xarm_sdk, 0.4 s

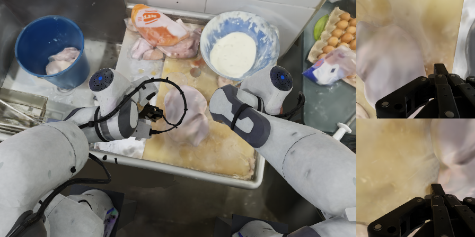R 430 -85 367, 1 30 -95, 1 95 30, 1. L 347 139 361, 0 -31 -95, 0 95 -31, 1. Camera 119 9 1345, 24 4 -97, 18 -98 0
right.set_servo_cartesian([430.5, -85.0, 367.5, 162.6, 0.5, 179.5])
right.set_gripper_position(6)
left.set_servo_cartesian([347.5, 139.1, 360.6, -161.9, 0.0, -179.7])
left.set_gripper_position(7)

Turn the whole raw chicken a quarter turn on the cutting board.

right.set_servo_cartesian([427.8, -62.8, 315.3, 163.1, 0.1, 179.9])
right.set_gripper_position(0)
left.set_servo_cartesian([353.9, 118.4, 309.9, -162.8, 0.1, -179.7])
left.set_gripper_position(6)
